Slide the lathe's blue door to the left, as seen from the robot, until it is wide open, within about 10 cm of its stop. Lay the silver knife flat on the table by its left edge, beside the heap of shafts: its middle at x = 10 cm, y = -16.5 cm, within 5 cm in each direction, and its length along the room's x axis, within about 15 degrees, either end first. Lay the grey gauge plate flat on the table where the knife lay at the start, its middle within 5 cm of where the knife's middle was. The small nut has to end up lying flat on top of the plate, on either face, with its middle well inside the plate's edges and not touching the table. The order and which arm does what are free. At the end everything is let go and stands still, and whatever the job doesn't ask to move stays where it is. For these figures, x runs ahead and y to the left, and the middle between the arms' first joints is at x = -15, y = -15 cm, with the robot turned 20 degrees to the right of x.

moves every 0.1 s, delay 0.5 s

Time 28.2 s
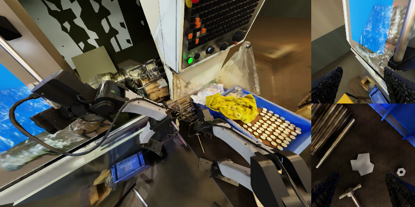C551 R558676314514595528592498460084 L396553292401517501508540591076

R502517502
R502517502
R502516501
R502514501
R502513500
R502513499
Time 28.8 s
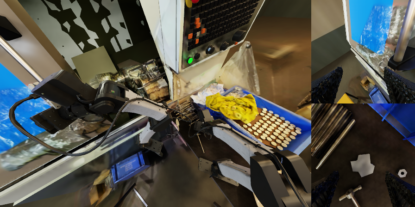C551 R558677315514594530591499460084 L396553292401517501508540591076

R501511499
R501509498497500500500
R501508498497500500500
R501507498497500500500
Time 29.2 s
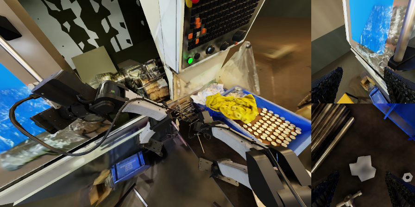C551 R558680315514594531591499459084 L396553292401517501508540591076

R501507497497500500500
R501507497497500500500
R501507497497500500500
R501508497497500500500
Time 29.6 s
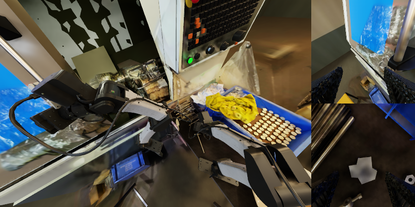C551 R558681316514594531591500459084 L396553292401517501508540591076

R501507497497500500500
R501507497497500500500
R501505497
R501505498
R501505498
R501505498
R501505498
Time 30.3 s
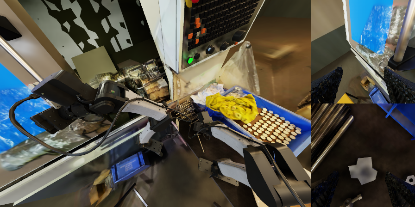C551 R558682316514594531591499459084 L396553292401517501508540591076

R501505498
R501504498
R500502499
R500502499
R500502499
R500502499
R500502499
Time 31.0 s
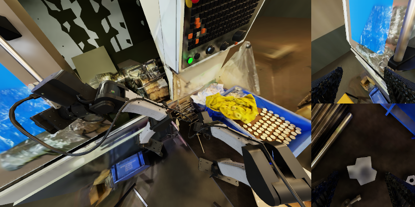C551 R559682315515594529591499459084 L396553292401517501508540591076

R499501498
R498500496
R498500496499500501495
R498500496499500501495
R498500496499499501490
R498500496499499501490
R498500496499499501490
R498500496499500501490
R498500496499500501490
R498500496499500501490
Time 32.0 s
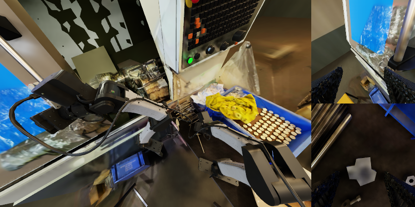C551 R559682315515594530591499459077 L396553292401517501508540591076

R498500496499499501490
R498500496499499501490
R498500496498500501490
R498500496498500501490
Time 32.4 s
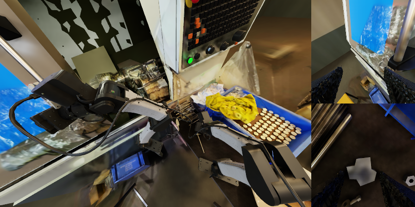C551 R559682315515594530591499459061 L396553292401517501508540591076

R498500496498499501490
R498500496499499501495
R498500496499499501495
R498489496499500501495
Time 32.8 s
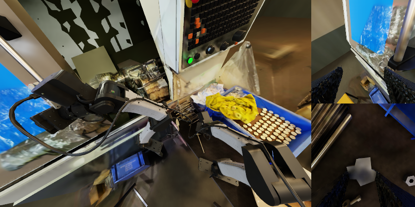C551 R559682315515594530591499459049 L396553292401517501508540591076

R498478496498500501505
R505466487499496501500
R512455480501491501500
R523462467502484501500
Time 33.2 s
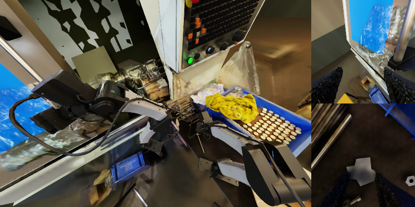C551 R559682315515594530591499459049 L396553292401517501508540591076

R528477454500478500500
R530494442497472500500
R526505435495467500500
R515511453496468501500
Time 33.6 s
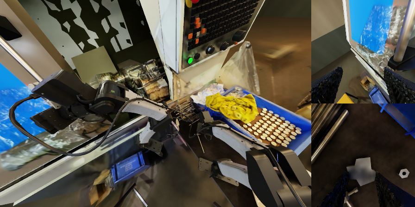C551 R561677312514595528591499459049 L396553292401517501508540591076

R503515472498470501500
R491519493500474502500
R491519503502481502500
R495514509504488501500
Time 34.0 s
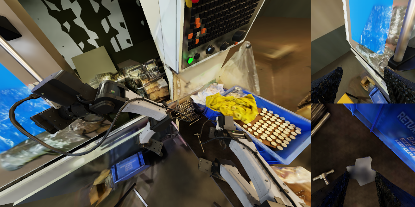C551 R576671296512594531595498467049 L396553292401517501508540591076

R499509513506492500500
R500504514507495499500
R501501513507496499500
R500499512506496500500
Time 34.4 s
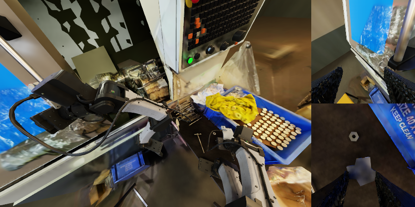C551 R578678286505596527599499486049 L396553292401517501508540591076

R499498511506496500500
R499497510506497500500
R498497509505497500500
R498497509505497500500
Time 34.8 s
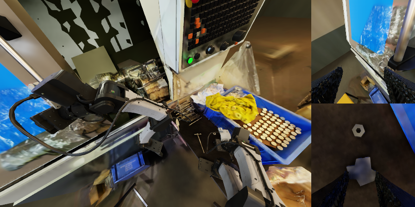C551 R578682287504596527599499490049 L396553292401517501508540591076

R498497509505497500500
R499497509505497500500
R499497509505497500500
R499497508505497501500
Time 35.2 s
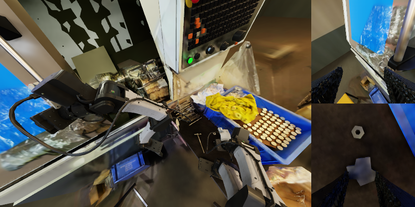C551 R578682287504596528600499490049 L396553292401517501508540591076

R498497507504497501500
R498497506503498501500
R498497505503498501500
R498497505503498501500
R498498505503498501500
R498498505503498500500
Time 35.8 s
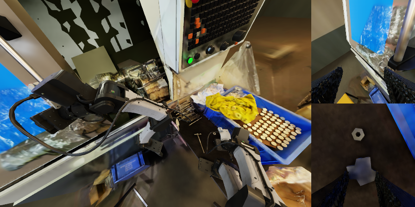C551 R578682288504595529600499491049 L396553292401517501508540591076

R499497505503498500500
R499497505
R499497505503498500500
R499497505503498500500
R499497505503498500500
R499497505503498500500
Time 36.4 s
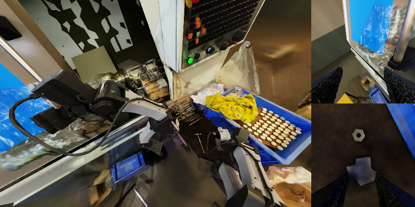C551 R578682288503595530600499491049 L396553292401517501508540591076

R499497505503498500500
R499497505
R499497504
R499497503
R499498502
R500498502
R500498502501500500514
R500498502501500500513
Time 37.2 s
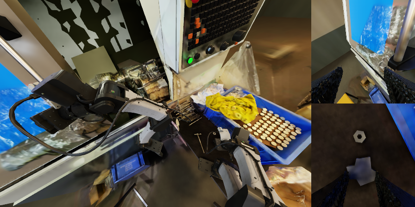C551 R578682289503595531600499492049 L396553292401517501508540591076

R499498501500500500509
R499498501
hold
hold
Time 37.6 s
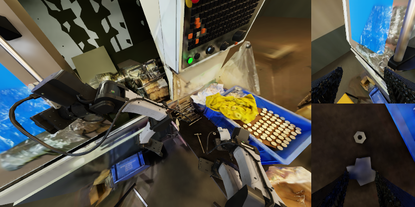C551 R577682289503595531600499493052 L396553292401517501508540591076

R500487500
R500476500
R499464506503505499500
R498457511506511498500
R496469512510522497495
R497483511512532496495
R501496512515541495490
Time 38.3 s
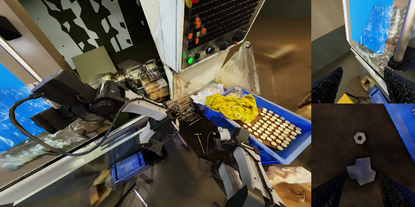C551 R578680289503595532600499493061 L396553292401517501508540591076

R507503514517547494490
R515504517519549493490
R522499521522549491490
R526505520518540493491
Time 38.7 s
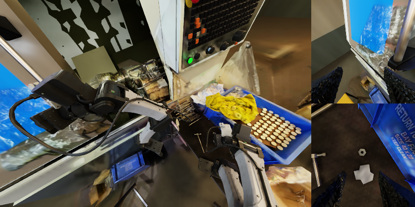C551 R575669296510589544599497484057 L396553292401517501508540591076

R526511519515529494495
R523504515512519495500
R517496513511512495500
R514489511509509496500
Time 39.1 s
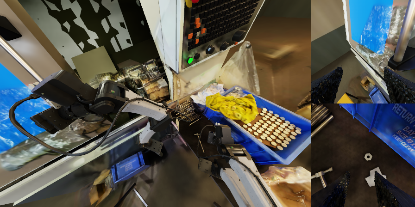C551 R571673300527584547589497454042 L396553292401517501508540591076

R512491506507508496500
R511494502504507496500
R511495500503507496500
R511496500502506496500
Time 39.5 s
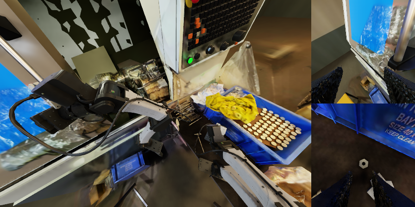C551 R574679303538580546579498439037 L396553292401517501508540591076

R511496499502506495500
R511496499502506495500
R511496499501506495500
R510496499501506496500
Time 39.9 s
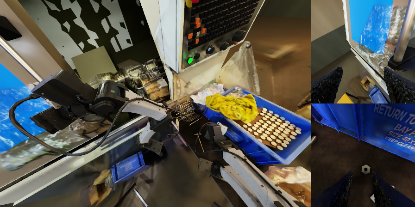C551 R574677305538578549578501438037 L396553292401517501508540591076

R510497499501505496500
R510497499501505496500
R510497499501505496500
R510497499501505496500
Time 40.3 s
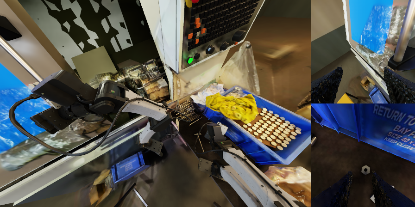C551 R574677305539578549578501438037 L396553292401517501508540591076

R510497499501505496500
R509497499501505496500
R506498499501504497500
R504499499501503498500
R502499500
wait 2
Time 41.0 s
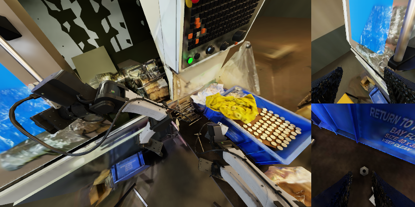C551 R576677305541577549577499436037 L396553292401517501508540591076

hold
R500507500
R500515499
R500517499
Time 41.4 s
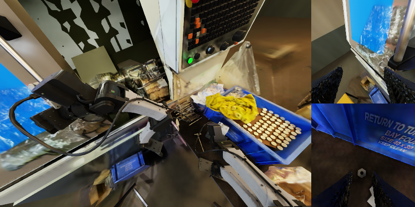C551 R577676305544576548575499434037 L396553292401517501508540591076

R500514501
R499507504
R499504505503500501500
R499503503
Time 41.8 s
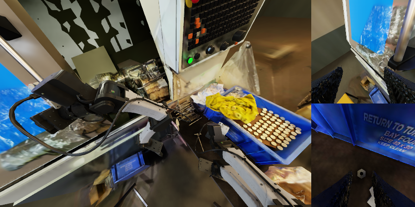C551 R577678304544576548575499433037 L396553292401517501508540591076

R499502502
R498502501
R498502500
R498502499
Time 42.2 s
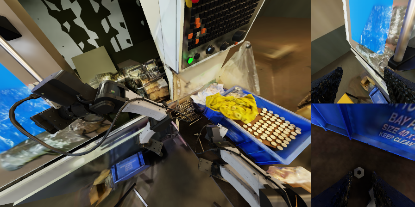C551 R577682304545576547574498433037 L396553292401517501508540591076

R499502499
R499502499
R498502499
R498502499
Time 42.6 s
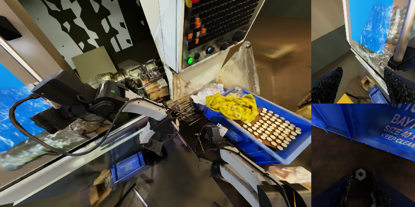C551 R577682305545576548574499433037 L396553292401517501508540591076

R498502499
R498502499
R498502499
R499502498
R499502498
R499502499
R498502499
R499502499
R499502499
R499502499
R498502499
R498502499
R499502499
R499502499
R499502499
R498502499
R499502498499500500495
R499502498499500500495
R499502498499500500490
R499502498499500500490
R499502498499500500490
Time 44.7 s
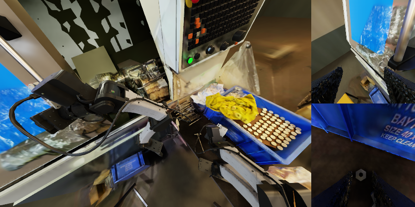C551 R577682305545576548574499433037 L396553292401517501508540591076

R499502498499499500490
R499502498498499500490
R499502498498499500491
R499502498498499500492
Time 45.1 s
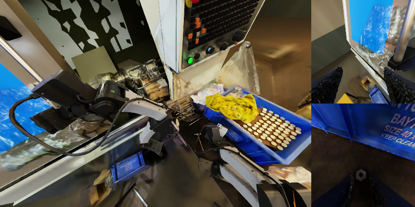C551 R577682305545575548574500432025 L396553292401517501508540591076

R499502498498499500495
R499502498498499500495
R499491498498499500505
R499480498
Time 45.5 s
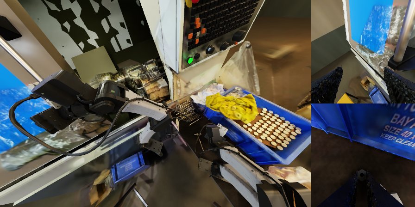C551 R577682305545575548573500432017 L396553292401517501508540591076

R498468490499505500500
R496458486500511500500
R498467479499523499500
R504481472497535499500
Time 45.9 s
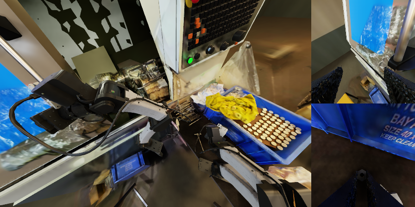C551 R577682305545575548573500432016 L396553292401517501508540591076

R510492466496544498500
R514496465497548497500
R513495468502545497500
R512496472504540496500
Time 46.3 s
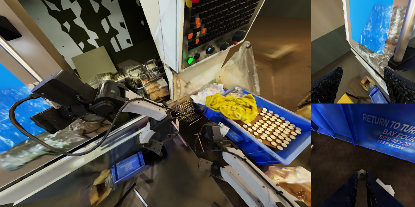C551 R574672304546575547570502429016 L396553292401517501508540591076

R510504479503527496500
R508510486502516496500
R506510492502508496500
R506510495501504496500
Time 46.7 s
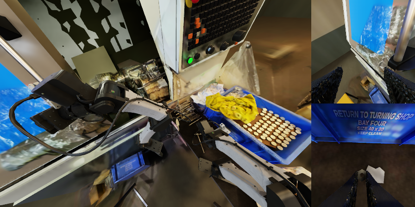C551 R575673298559578520536497407016 L396553292401517501508540591076

R505508496500502496500
R504505498500501497500
R504502498500501497500
R505499497499501496500
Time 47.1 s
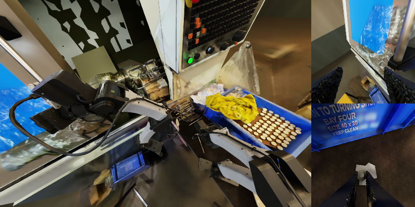C551 R576677294562578509515499401016 L396553292401517501508540591076

R505498495499501496500
R505498494498500496500
R505497494498500496500
R505497494498500496500
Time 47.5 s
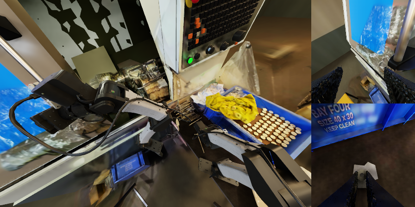C551 R576680294563578509514500401016 L396553292401517501508540591076

R505497494498500496500
R505497494498500496500
R505497494498500496500
R505497494498500496500
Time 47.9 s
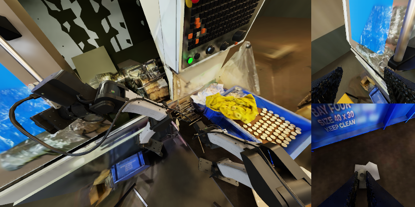C551 R576680294562578509513501401016 L396553292401517501508540591076

R504497495498500497500
R503497495497500497500
R502498496497499498500
R502498495497499499500
R502499495497499499500
R502499495497499499500
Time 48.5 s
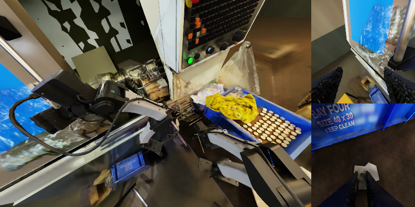C551 R577680294564576509512501401016 L396553292401517501508540591076

R502499495497500499500
R501498496
R501498496
R501498496497499499500
